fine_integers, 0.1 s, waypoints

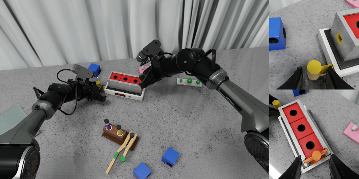R 467 -54 130, 50 45 -74, 67 -74 0, 33. L 514 135 35, 64 -50 -58, -61 -79 1, 30. Camera 8 50 657, 60 -8 -80, -14 -99 0
46742,-5420,13028,-25314,-9737,-9791,3296,51404,13452,3479,24218,-8156,12348,2998

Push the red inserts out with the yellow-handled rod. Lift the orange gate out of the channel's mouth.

47259,-5055,11466,-25223,-9844,-9906,3190,51946,13246,3945,24185,-8294,12484,2964
